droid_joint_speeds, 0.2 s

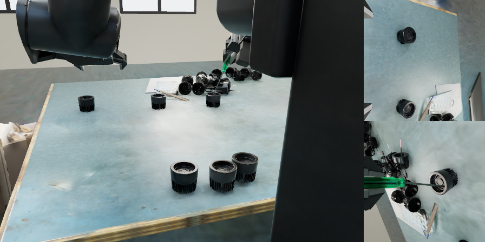R joints -51 -35 68 -64 79 -11 30, 653 -241 192, 74 6 -68, 20 93 30, 17. L joints -6 10 -4 -102 7 52 -5, 557 225 193, 79 -13 -60, -16 -99 0, 107. Camera -419 270 371, 90 -28 -34, -29 -96 1

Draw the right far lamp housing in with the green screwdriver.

[0.01, -0.05, 0.00, -0.12, -0.04, -0.06, 0.10, 1.00, 0.00, 0.00, 0.00, 0.00, 0.00, 0.00, 0.00, 0.00]
